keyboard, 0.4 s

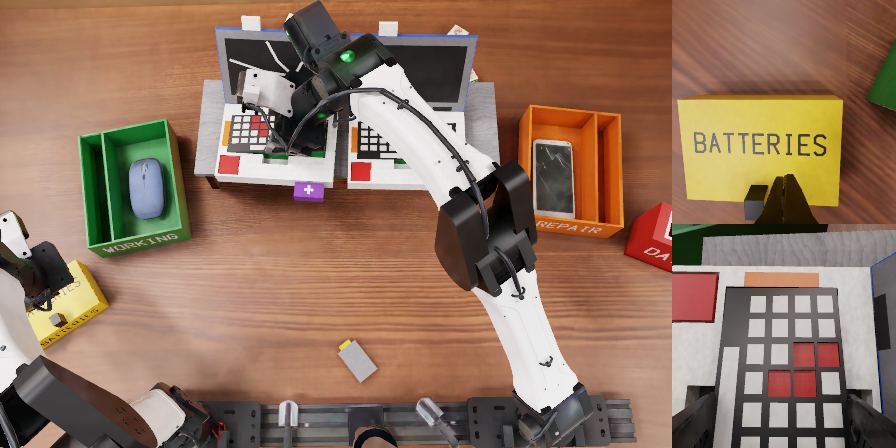R -108 775 403, -61 79 1, 5 3 100, 64. L -436 796 170, -21 96 19, 83 8 56, 0. Camera 902, -2 95 31, 100 2 0

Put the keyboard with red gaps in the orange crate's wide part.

R> w1 x41
